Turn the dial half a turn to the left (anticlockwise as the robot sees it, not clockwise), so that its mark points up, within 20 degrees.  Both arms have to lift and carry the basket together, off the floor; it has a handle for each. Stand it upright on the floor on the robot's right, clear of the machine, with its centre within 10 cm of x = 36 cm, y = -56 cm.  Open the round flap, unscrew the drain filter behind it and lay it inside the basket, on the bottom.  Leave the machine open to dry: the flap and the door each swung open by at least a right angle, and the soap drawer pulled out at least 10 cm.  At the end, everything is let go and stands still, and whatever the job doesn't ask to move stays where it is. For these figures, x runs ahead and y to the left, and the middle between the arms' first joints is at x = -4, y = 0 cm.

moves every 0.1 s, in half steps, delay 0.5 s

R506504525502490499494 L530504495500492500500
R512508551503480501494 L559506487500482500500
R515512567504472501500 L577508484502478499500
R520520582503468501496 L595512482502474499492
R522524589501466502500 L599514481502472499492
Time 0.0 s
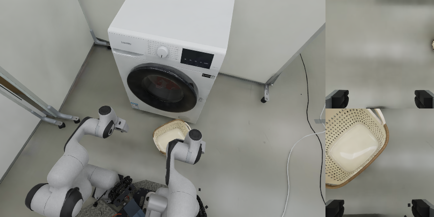C563 R541786319499600498596500473079e509698211 L418787353498600496597501475078e390698244

R522526588501466502500 L595516482500472500500
R525526591501466502500 L596518484500472500500
R526526595500464500500 L598516485500470500496
R524526589500466500500 L594516486499472498500
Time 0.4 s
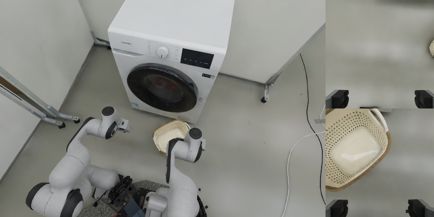C563 R542785324500600501598500481070e511697214 L424787352498600497598501482074e391698244

R526526593500464500494 L598516485499470498494
R526526595502464499494 L600516485499470498500
R524524589503466501495 L596516486499470498500
R523526591503466501500 L600516485499470498500
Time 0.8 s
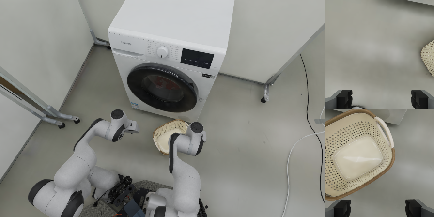C563 R545787335499600503600501496064e515693225 L437788348498600498600502495069e392697246

R522526594503464501496 L602516484499470498500
R521526590503466503500 L598516485499472498500
R520526594503466503492 L600516485497470499494
R520526594504466505500 L600518485497470499494
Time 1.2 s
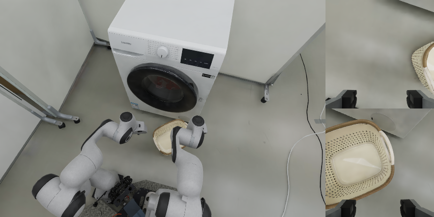C563 R548789346499600505599500513054e519692237 L450789346499600499600501509059e395696249

R519526591503468503500 L594516485497472499500
R514522571503476503500 L572516489497480499507
R509520548501486504500 L562514491497482497500
R503516530501492504500 L553512494497482497500
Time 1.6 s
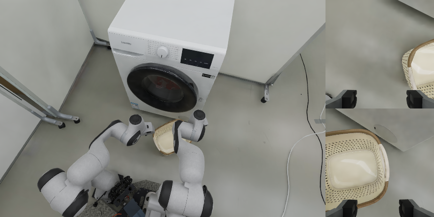C563 R551790357499600506596499529049e522692249 L463791343499600500598501522058e398694253

R502512518 L551512494499484498500
R500508513 L546510494499486498500
R499508511 L541510495499488498500
R499508509 L533510498497488499500
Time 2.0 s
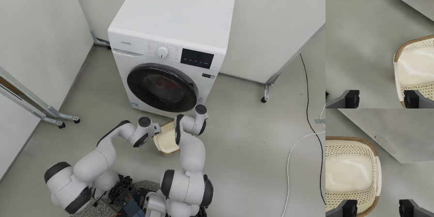C563 R553792367498600507591499542049e524693258 L475792341499600500595501533053e402693258

R499508509 L529510499497490499500
R501508508 L527510500500490500500
R502504506 L527510500500490500500
L525508500500492500500
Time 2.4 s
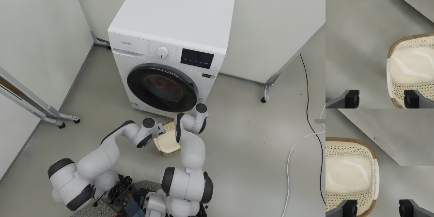C563 R554793369497600507590499544049e524694261 L481793340499600500592501539053e404693261

L518508503
L513506506
L507506508
L504506507
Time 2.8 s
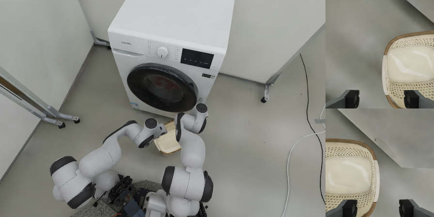C563 R554794370496600508589500545049e524694262 L484793339500600500591500542053e405693263

L504506507
L504508505
L504506505
L503506503
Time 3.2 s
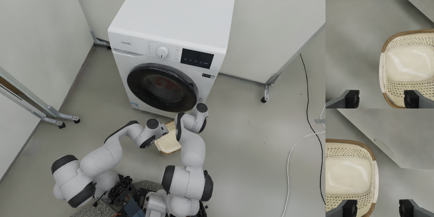C563 R554794370496600508589500545049e525694262 L486793338500600499590500544053e406692264

L501502504
hold
hold
hold
hold
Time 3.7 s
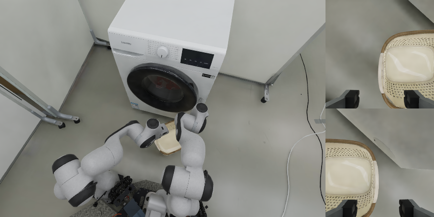C563 R554794370496600508589500545049e525694262 L487794339500600499589500545053e407692265

hold
R495528497500502500500 L498530494
R493558498500504500500 L499560492
R494562500 L497562490
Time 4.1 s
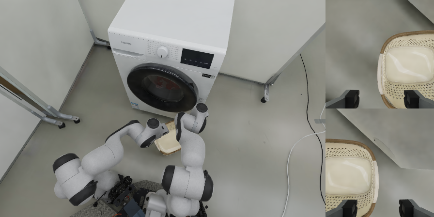C563 R554794370496600508589500545049e525694263 L487794339500600499589500545053e407692266

R492584502 L494580489498498501500
R493590504500506500500 L495584491
R494578506 L494572494
R494574506 L496570493
R492564507 L494562496
R492558509 L495556497
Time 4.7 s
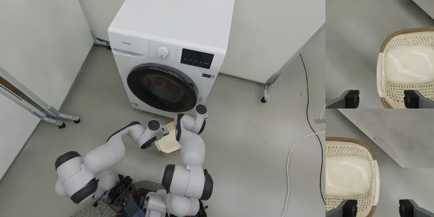C563 R554799370496600508590500544049e525695264 L488800338500600500589500545053e409692269

R492544507 L495542497
R492540507 L493536498
R494536506 L493530498
R494534506 L493530498
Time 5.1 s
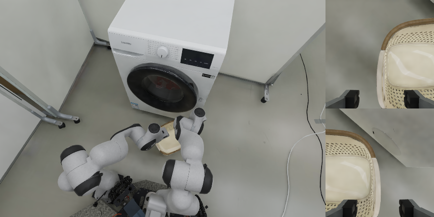C563 R553809370496600508591500542049e526696270 L488810337500600499589500545053e411692275

R494534506 L493528498
R494534506 L491528499
R494534506 L491528497
R493532504 L491528497
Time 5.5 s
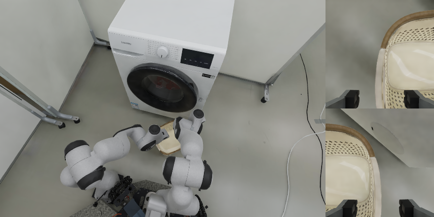C563 R553815370496600508591500541049e526698273 L488815337500600499589500545053e413693281

R493526504 L491522497
R493520504 L491516497
R493516504500500500495 L491510499500498500495
R495512504500500500495 L491508499500498500495
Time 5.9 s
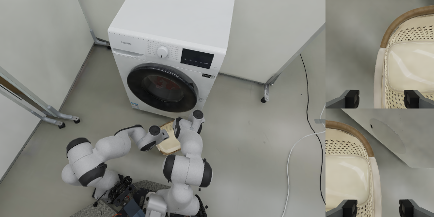C563 R553818370496600508591500541049e526699275 L488818337500600499589500545053e414693284

R495512504500500500491 L491506499503498501491
R499508503500500500491 L493504498503498501491
R501506502500500500495 L497502499500500500495
R503502501500500500491 L499500498500500500491
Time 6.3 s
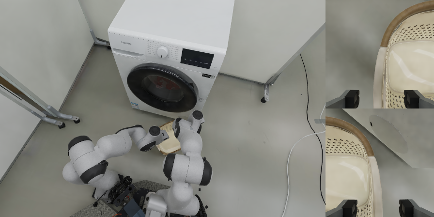C563 R553820371496600508591500541046e527700277 L488821337500600499589500545050e415694286

R503498501500500500491 L500498500500500500491
R503496501500500500491 L500498500500500500491
R502498499500500500494 L501498502500500500494
R500498500500500500491 L501498502500500500491
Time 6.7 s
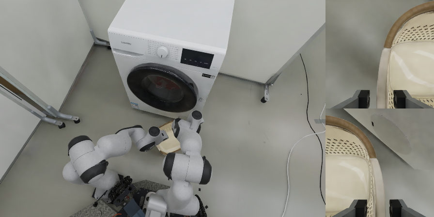C563 R552821371496600508591500542029e527700278 L487822337500600500589500546032e415694286

R500498500500500500495 L500498500500500500495
R500498500500500500495 L500498500500500500495
R500498500500500500495 L500498500500500500495
R500498500500500500506 L500498500500500500506
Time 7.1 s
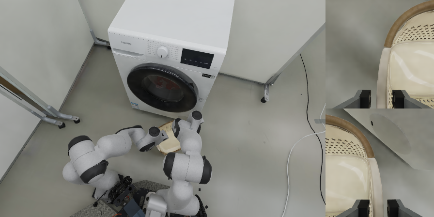C563 R552822371496600508591500542016e527700278 L487822337500600500589501546018e415694286

hold
hold
hold
hold
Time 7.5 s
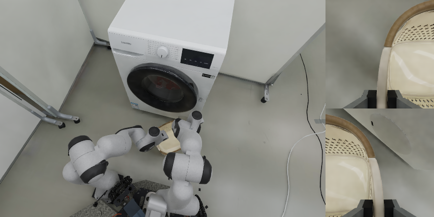C563 R552822371496600508591500542011e527700278 L487822337500600500589500546011e415694286

hold
hold
hold
hold
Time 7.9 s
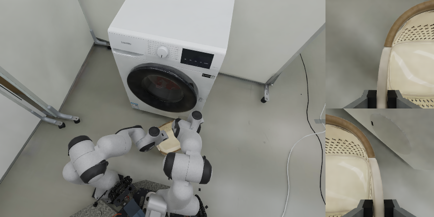C563 R552822371496600508591500542011e527700278 L487822337500600500589500546011e415694286

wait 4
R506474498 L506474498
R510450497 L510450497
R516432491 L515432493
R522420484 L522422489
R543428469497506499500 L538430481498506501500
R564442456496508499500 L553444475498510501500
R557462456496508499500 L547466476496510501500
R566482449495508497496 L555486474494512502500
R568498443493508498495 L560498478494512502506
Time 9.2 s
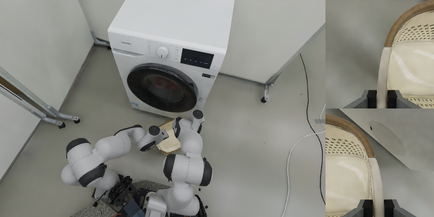C563 R553817372496599509591500542011e527699275 L488817338500600500588500547011e414693282

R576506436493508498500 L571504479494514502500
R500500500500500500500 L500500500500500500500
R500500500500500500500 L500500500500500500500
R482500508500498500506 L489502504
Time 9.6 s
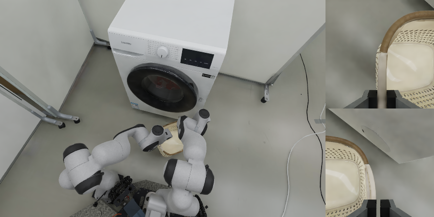C563 R561807369496599511593500537002e527696269 L494808335501600502590499544010e413693277

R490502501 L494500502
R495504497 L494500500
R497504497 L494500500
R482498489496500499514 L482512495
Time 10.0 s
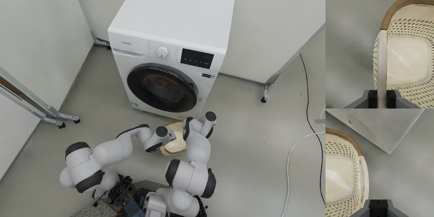C563 R569807365496599511595500533000e529696267 L499806333501600502592498540009e414693278

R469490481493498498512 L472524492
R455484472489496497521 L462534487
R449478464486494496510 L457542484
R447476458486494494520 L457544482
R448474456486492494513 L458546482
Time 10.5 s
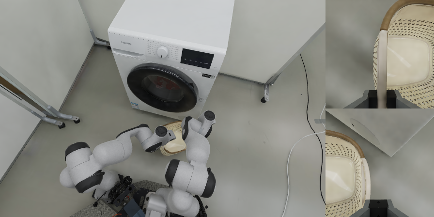C563 R568806366496599511594500534002e528696267 L499806333501600502591498540009e413693278

R450476455487494494520 L460544481
R457480457487494494512 L465540482
R464484461490496495508 L470536485
R475490468492496494500 L479526488
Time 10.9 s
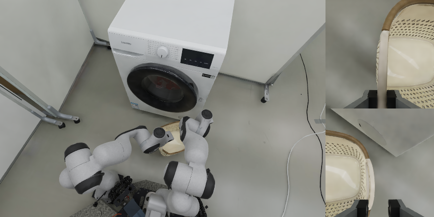C563 R563805365496600508593501536025e527695265 L495810332501600502591498542010e413693277

R486496475492498496500 L481524487
R493500479494498496500 L484522488
R496502482495500497500 L483524487
R499502484495500497500 L486524488
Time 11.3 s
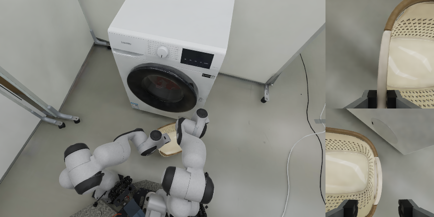C563 R556801361498600503592501539047e525694260 L490815331501600503591498542010e413693277

R497502484495500497500 L486524488
R498500486 L486526488
R499498490 L487524487
R498498494 L490522489
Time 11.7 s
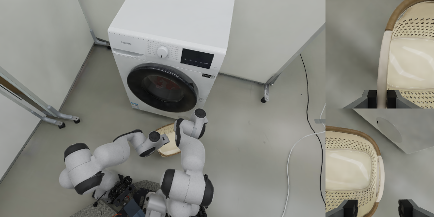C563 R554800360498600502592501539047e524693258 L488817330501600503591498542010e413693277

L493518490
L495516491496506501500
L497516490496506501500
L497516490496506501500
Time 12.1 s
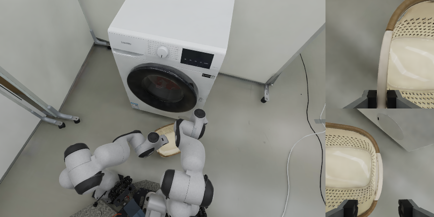C563 R554800358499600500592501539047e524693258 L487819329501600503591497542011e413693277

L498514492
L500512494
L503508495
L505504496
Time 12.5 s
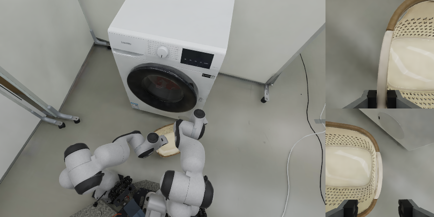C563 R553800357499600500592501539047e524693257 L486820329501600503591497542011e413693277

L507502496
L507502496
L505502496
L504502499
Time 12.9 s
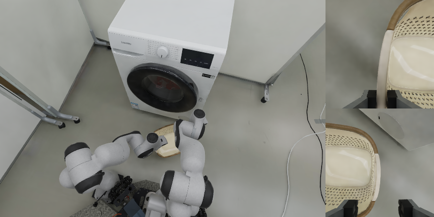C563 R553800357499600500592501540047e524693257 L485821329501600502591499541011e413693277

hold
hold
hold
hold
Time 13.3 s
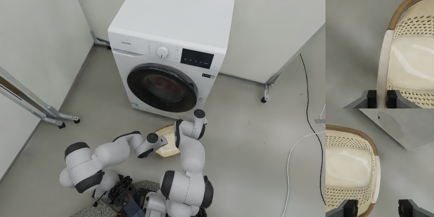C563 R553800357499600500592501539047e524693257 L485821328501600502592499540011e413693278

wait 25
R496526506502502499500
R493550511501504497500
R490572516501506497500
R488582516501508497500
R489568512502508499500
R492558507504506499500
R493546504504506499500
R492538502504506501500
R492528501504504501500
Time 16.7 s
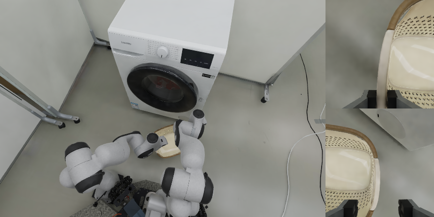C563 R553805359500600499592501539047e524694261 L485821328501600502592499540011e413693278

R492526501504504501500
R489522499504504501500
R489522499504504501500
R489524499504504501500
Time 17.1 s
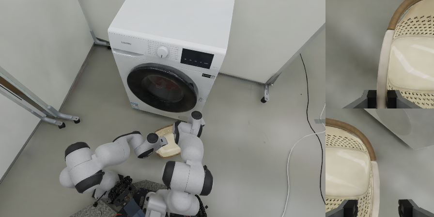C563 R553814360500600498593500537047e525696268 L485821328501600502592499540011e413693278

R489524499504504501500
R489524499504504501500
R489518497505504503500
R489512497507504502500
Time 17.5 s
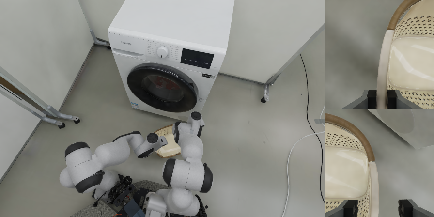C563 R553818360501600498593500537047e526697270 L485821328501600502592499540011e413693278

R489508497507504502494
R489504497505504503494
R489504497505504503487
R489504497505504503487
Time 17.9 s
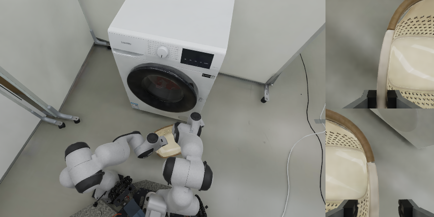C563 R553820360501600498593500537047e526698272 L485821328501600502592498540011e413693278

R491502497504504501494
R494502496503502501489
R499498496503502501487
R501496497500502500489
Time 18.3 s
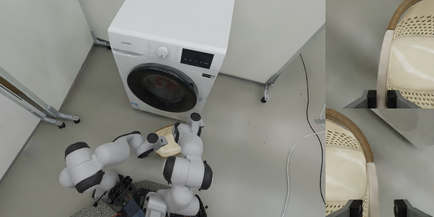C563 R553821361501600498593500537037e526698273 L485821328501600502592498540011e413693278

R504494499500502500495
R504494499500500500494
R502494499500500500495
R502494499500500500495
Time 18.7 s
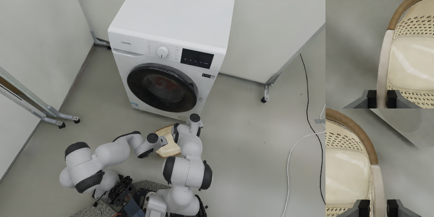C563 R551822360500600500593500536012e526698273 L486821328501600502592498540011e413693278

R503494501500500500495
R503494501500500500504
R503494501
R501494502
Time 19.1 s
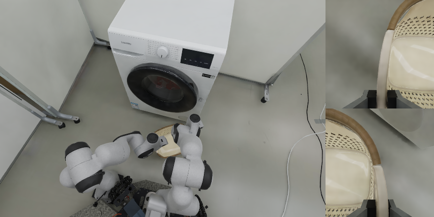C563 R551823360500600500593500536005e526698273 L486821328501600502592498540011e413693278

R501494502
R501496502
R501496502
R501496502
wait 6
R501488502 L497486499
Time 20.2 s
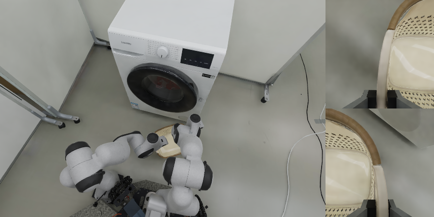C563 R552822360500600500594500535005e526697272 L486821328501600502592498540011e414693278

R501474502 L498472501
R506454500 L503452497
R510438499 L507430496
R522434491 L517418494
R535436485 L527414491504504499500
R556454471499504498500 L544426488503508497500
R574472463499506498500 L558442485503512497500
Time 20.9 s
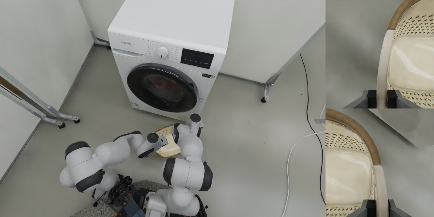C563 R552820360500600500594500535005e526697271 L486821328501600501592499540011e413693278

R567488466497506497500 L552458485501510497500
R572502464499506496500 L558472485502510499500
R578508462499506496500 L563482486500510500500
R580510462499506498500 L565488485501508502500
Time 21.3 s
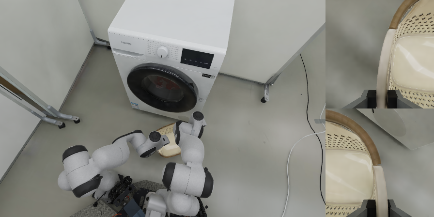C563 R555811359499600501594501534005e526695265 L489814327500600501591500541012e412692274

R587510457499508498500 L571490486501510502500
R591508456499508498500 L575490486499510503500
R588508459499508498500 L570490488499510503500
R588506459499508498500 L572490489499510503500
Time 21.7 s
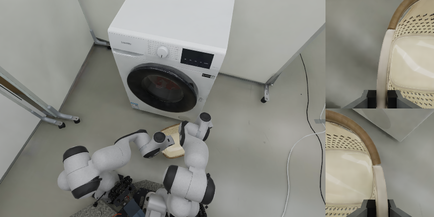C563 R564807355499600500595501531005e527694261 L498809325502600502593498536011e412693274

R590506459499508498500 L574490489499508503500
R585506464499508498500 L572490489499508503500
R589508463499508498500 L577490490499508503500
R591508464499508498500 L579490489501508502500
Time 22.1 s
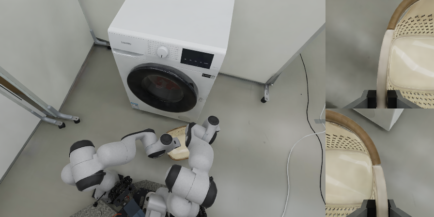C563 R576807349499600500597501526005e528694260 L508809323502600502595497531011e416694281

R586512468499506498500 L575490491501508502500
R589514469497506499500 L577490492501508502500
R591516471497508499500 L580490493501508502500
R586516474497508499500 L575490497501508502500
